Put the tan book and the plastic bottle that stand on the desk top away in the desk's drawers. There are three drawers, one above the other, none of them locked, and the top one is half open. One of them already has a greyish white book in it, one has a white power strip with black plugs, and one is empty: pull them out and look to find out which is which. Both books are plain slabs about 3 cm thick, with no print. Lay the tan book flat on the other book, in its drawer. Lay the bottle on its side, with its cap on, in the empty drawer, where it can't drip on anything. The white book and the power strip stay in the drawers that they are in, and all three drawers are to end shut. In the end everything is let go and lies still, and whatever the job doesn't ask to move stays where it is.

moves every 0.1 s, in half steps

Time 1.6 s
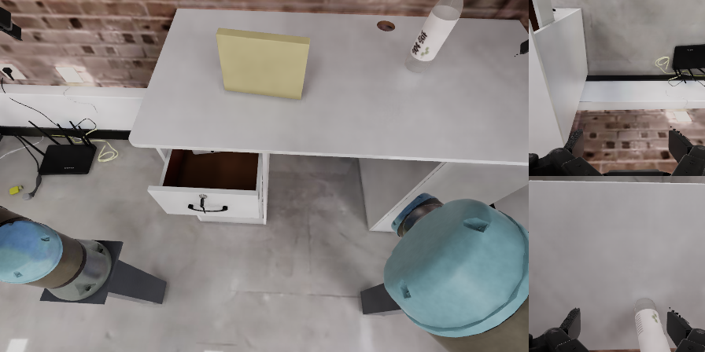C561 R636586365501588548400497506088 L369584378501587549400499503088

R486506504
R471510506499502502500
R435522512495504505500
R411528514493506506500
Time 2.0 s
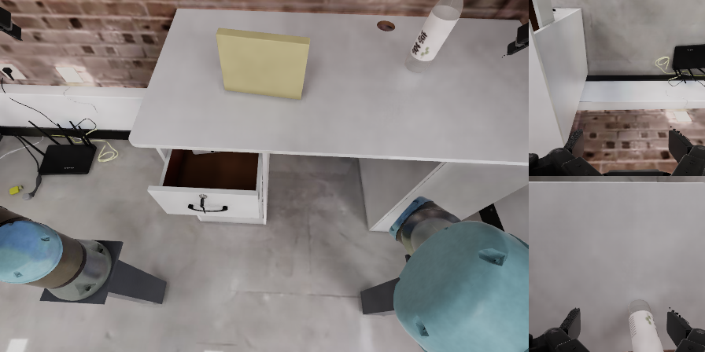C561 R631587366500588547400496507088 L369584378501587549400499503088

R380538514491506506500
R364540510493508506500
R353540501496508507500
R353540495500510506500
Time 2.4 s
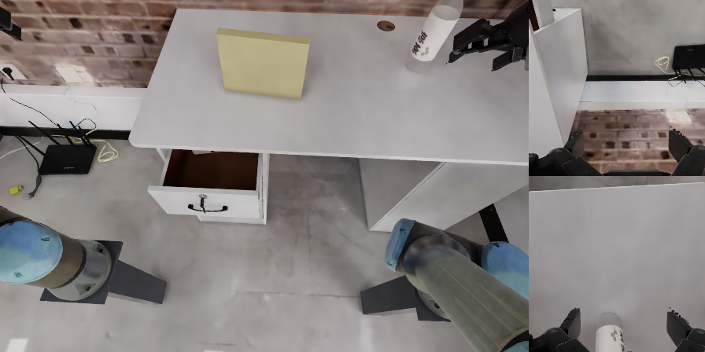C561 R604595367498590544401492513088 L369584378501587549400499503088

R353536486502510506500
R352536482504510507500
R353532478506510509500
R353530478509512510500
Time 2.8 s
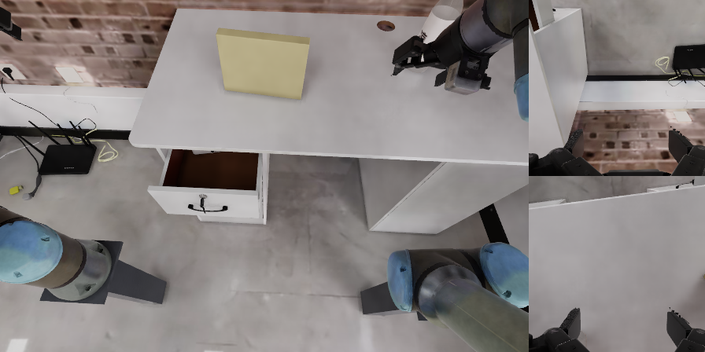C561 R578601364497588547403487519088 L369584378501587549400499503088

R352526476513512511500
R352526474514512513500
R353526470516512514500
R352524468517512516500
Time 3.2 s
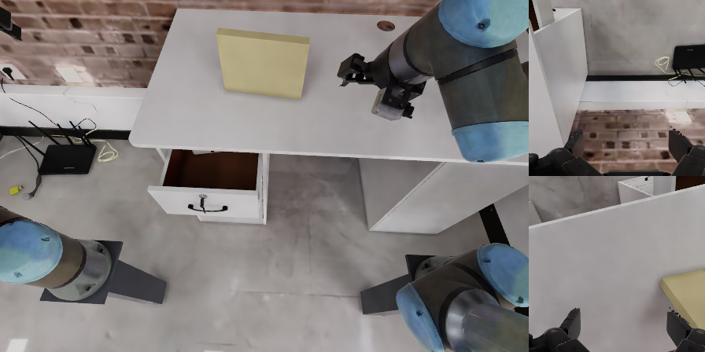C561 R551605359494583555406477525088 L369584378501587549400499503088

R353524463518512520500
R353524462518510522500
R355526457518510526500
R356528452518510526500
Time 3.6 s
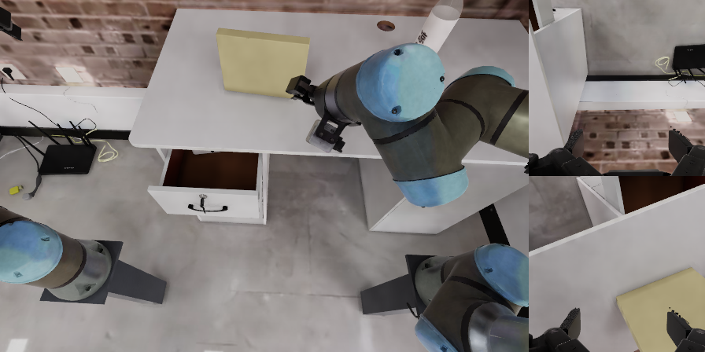C561 R524609352487575565412461527088 L369584378501587549400499503088

R361532445516510529500
R362534442517508531500
R367538437515508533492
R370544434513508534492
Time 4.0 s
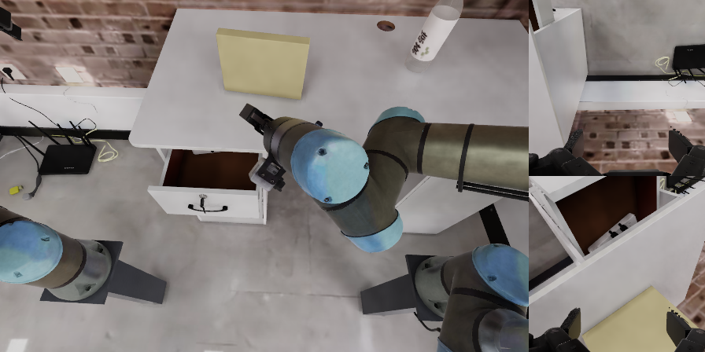C561 R500616342477564573423442527083 L369584378501587549400499503088

R377554428514510536484
R380558427512510538492
R392574422512510538485
R400580422511508539493
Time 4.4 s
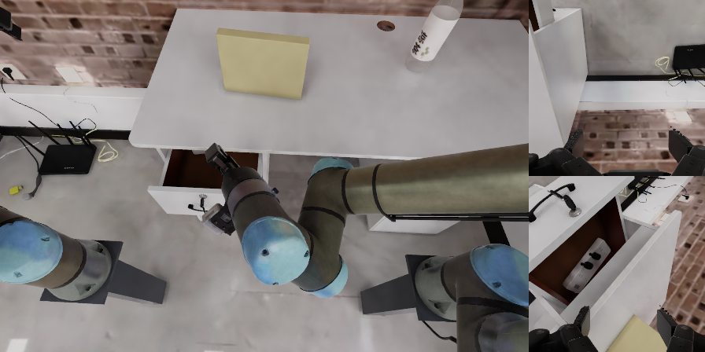C561 R479627328468551580441423526067 L369584378501587549400499503088

R416598419511508539485
R426606421509510539492
R451622426508512537485
R465628431508512537493
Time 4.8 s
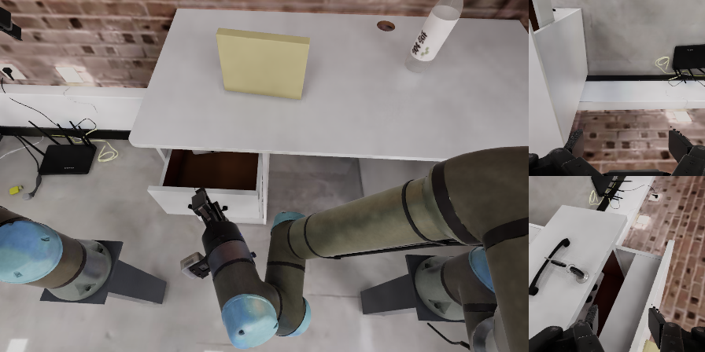C561 R467647315463538585463410524052 L369584378501587549400499503088

R490636441508510535487
R504640445508510535494
R522628461506510529490
R527616470504510524495
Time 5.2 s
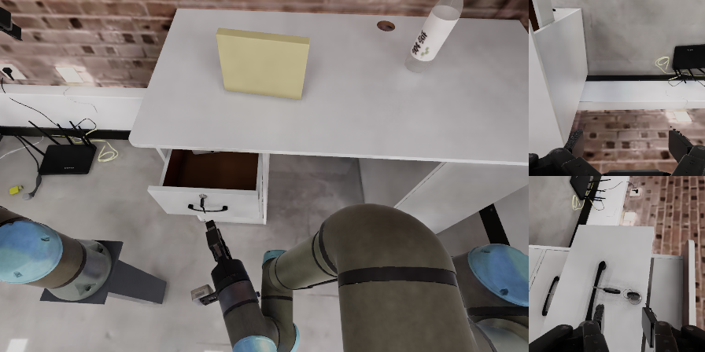C561 R468671306462526589484404521040 L369584378501587549400499503088

R526580482502506516494
R519558486501504512500
R511526493
R503512497
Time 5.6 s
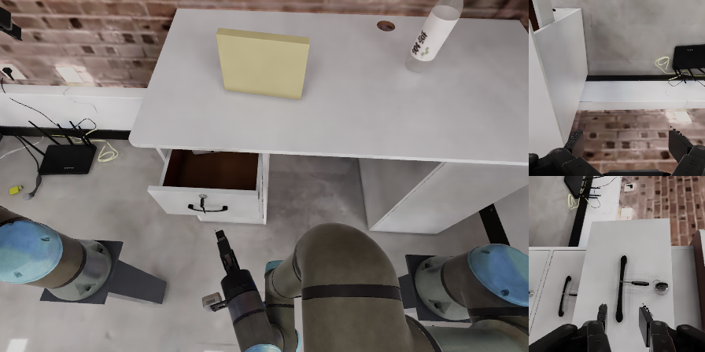C561 R472680304462523590491403521036 L369584378501587549400499503088

hold
hold
R494506514
R490510530
R476518565500498500495
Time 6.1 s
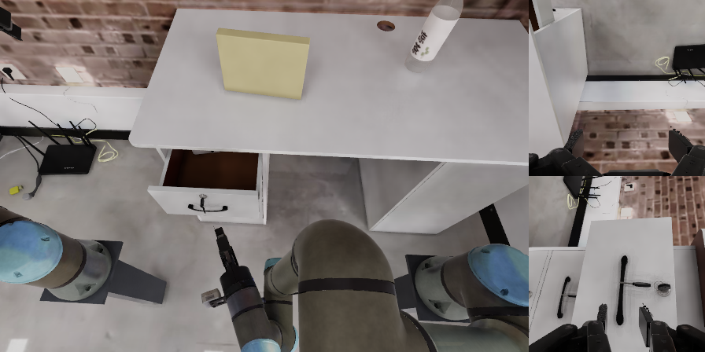C561 R470681307462523590491403521035 L369584378501587549400499503088

R469524585500498500495
R467524586500498500491
R475520567500500500495
R483512544499500498489
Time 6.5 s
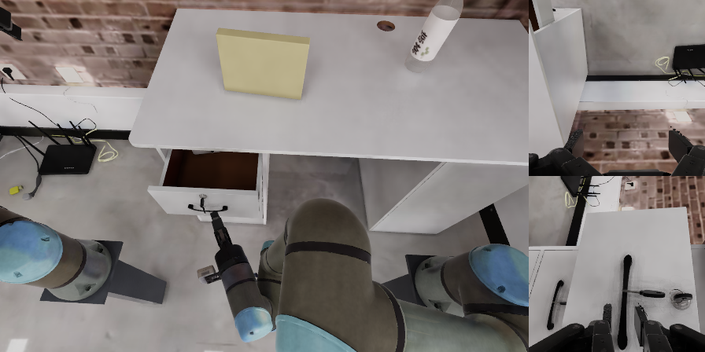C561 R466685320461523589491403521026 L369584378501587549400499503088

R486508533499500498494
R492506515499500498489
R496502507500502500494
R500502500500502500489
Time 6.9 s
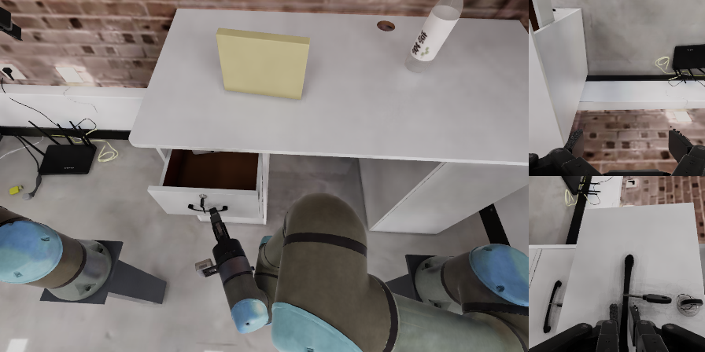C561 R464686324462523590491403521014 L369584378501587549400499503088

R500502500500502500495
R499502498500500500488
R500502500500500500493
R499502498500500500493
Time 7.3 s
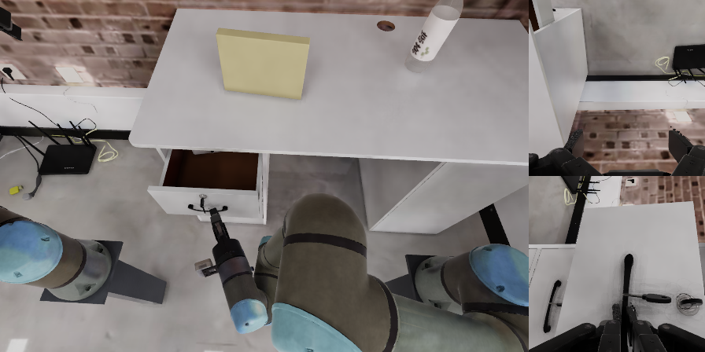C561 R464686324462523590491403521009 L369584378501587549400499503088

R500502500500500500493
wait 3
R500502516
R501502535
R504502576
R506502604
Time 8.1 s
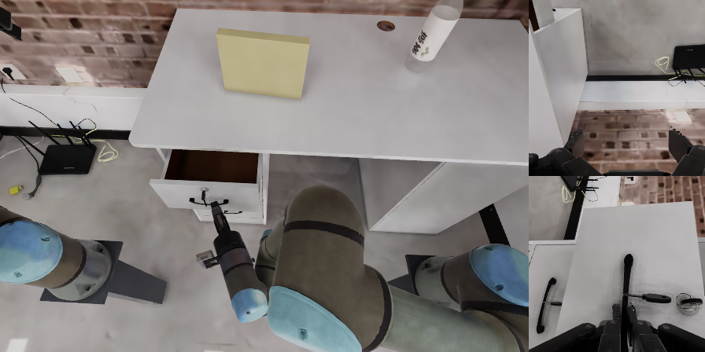C561 R464686332462523590491403521009 L369584378501587549400499503088

R506502629
R507502633
R505502611
R504502584
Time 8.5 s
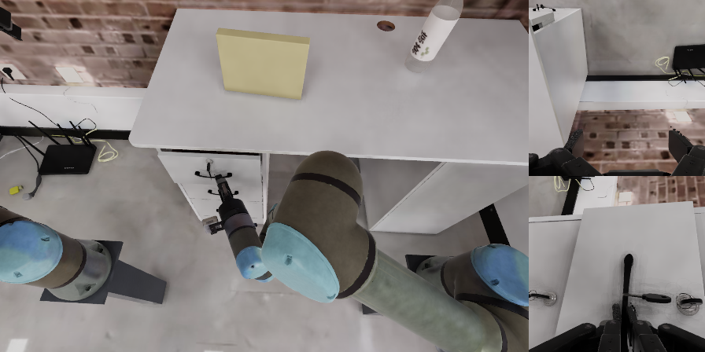C561 R466686352462523590491403521009 L369584378501587549400499503088

R503502549
R501502533
R500502515500500500528
R500502508500500500528
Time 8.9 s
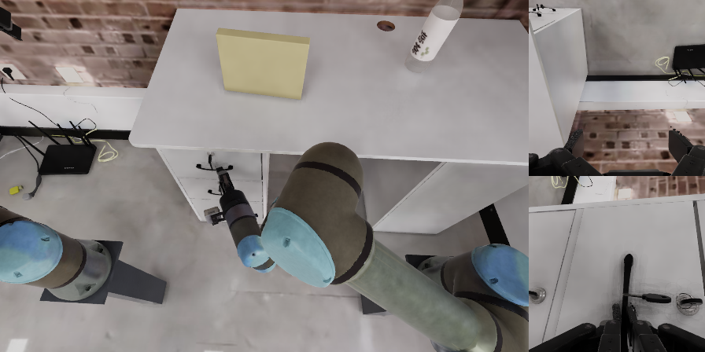C561 R466686359462523590491403521015 L369584378501587549400499503088

R499502502499500498527
R501498504500500500515
R501498504
R501494504
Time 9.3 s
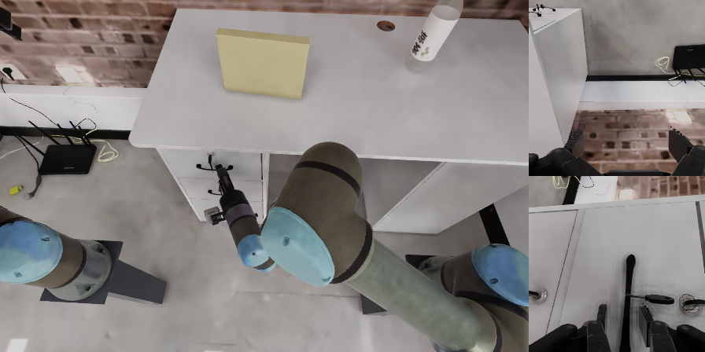C561 R466686359462523590491403521036 L369584378501587549400499503088

hold
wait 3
R506496486
R513494472
R519494449
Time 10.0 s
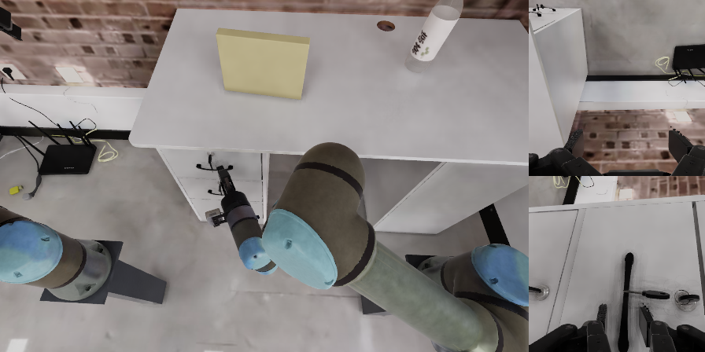C561 R468685356462523590491403521036 L369584378501587549400499503088

R522496438
R521524440
R518550452
R511598472
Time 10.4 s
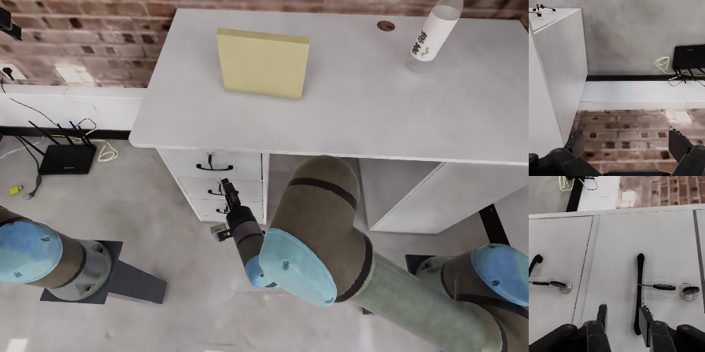C561 R471691347462523590491403521036 L369584378501587549400499503088

R505626482
R501648496
R501652498
R498640509
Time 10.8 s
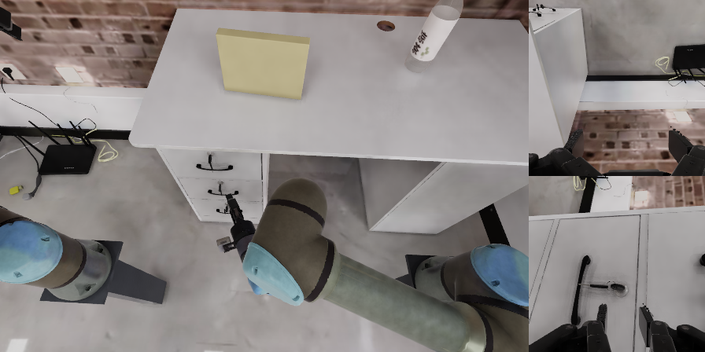C561 R472716346462523590491403521036 L369584378501587549400499503088

R495628518
R487590535500498500495
R481562545500498500495
R480532549500498500490
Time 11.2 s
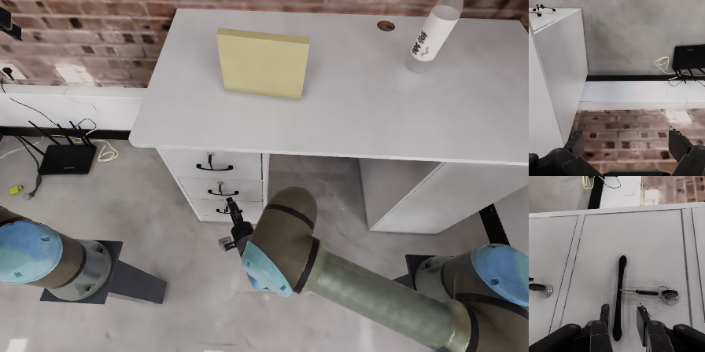C561 R469731353461523589491403521031 L369584378501587549400499503088

R480522547500500500494
R485514537500500500489
R487510528500500500495
R495508514499500498489
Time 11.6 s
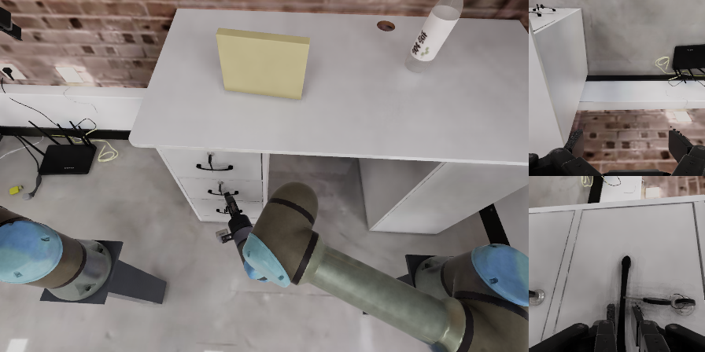C561 R466733359462522590492403521020 L369584378501587549400499503088

R497506505499500498494
R502506499499500498489
R502502499500502500495
R502502499500502500488
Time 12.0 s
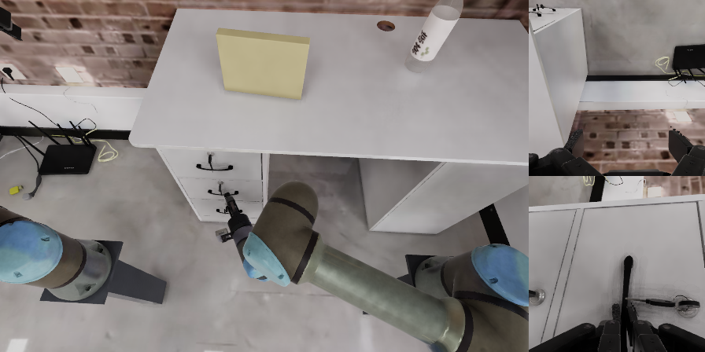C561 R466733360462523590491403521009 L369584378501587549400499503088

R502500499500502500493
R500500500500500500493
R500500500500500500493
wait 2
R500500484
R498500469
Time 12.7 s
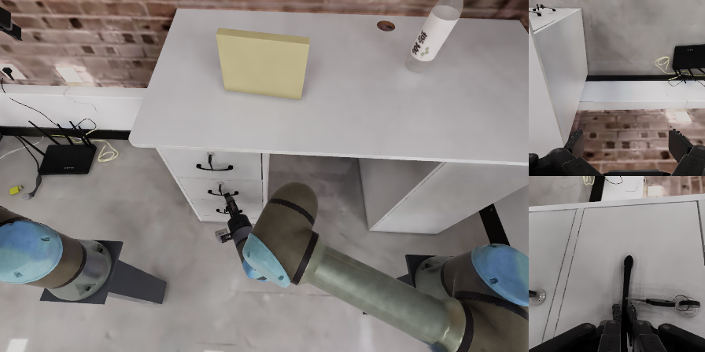C561 R466733358462523590491403521009 L369584378501587549400499503088

R496500433
R496500410
R494500379
R494500371
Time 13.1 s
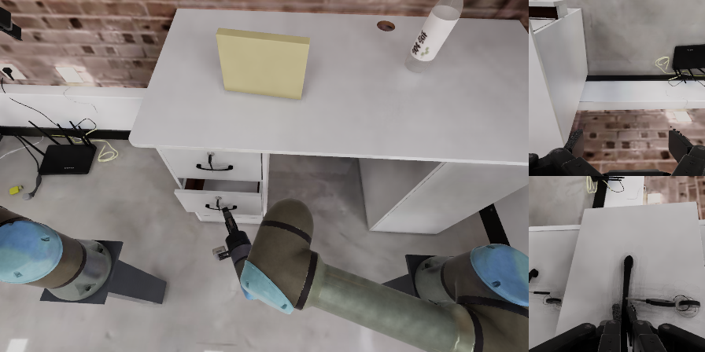C561 R465733345462523590491403521009 L369584378501587549400499503088

R494500363
R494500363
R494500363
R494500363
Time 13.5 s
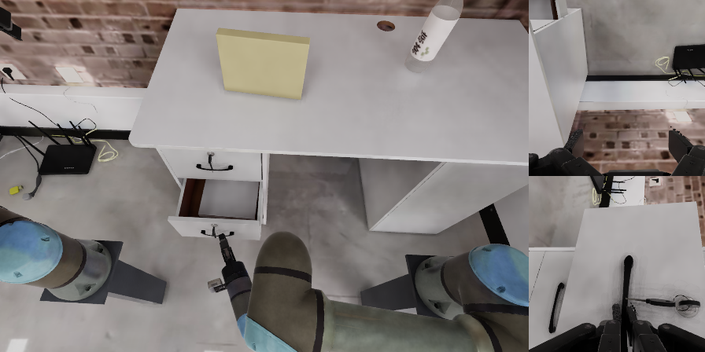C561 R464733317462523590491403521009 L369584378501587549400499503088

R493500369
R493500377
R497500405
R497500428
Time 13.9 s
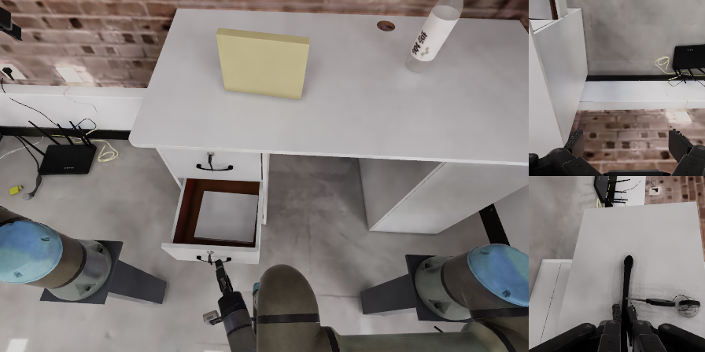C561 R462733296462523590491403521009 L369584378501587549400499503088

R499500459
R500500471
R501500487502500499527
R502500491502500499527
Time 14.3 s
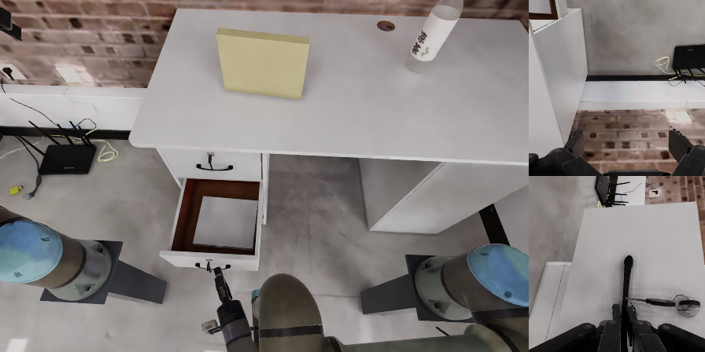C561 R462733292462523590491403521015 L369584378501587549400499503088

R501500498500500500527
R499504496498500501515
hold
hold
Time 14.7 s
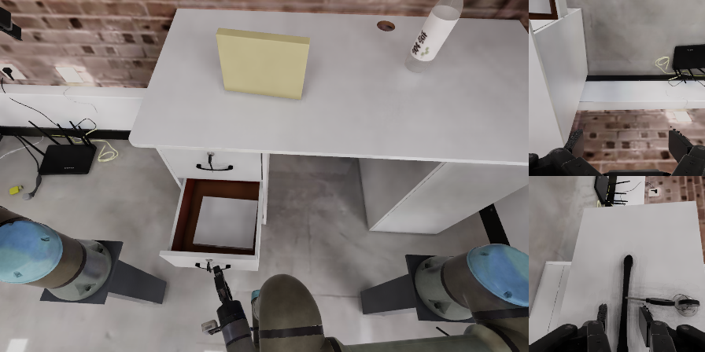C561 R462733291463523590491403521036 L369584378501587549400499503088

hold
hold
R506494486
R512488474
R523474448497500497500
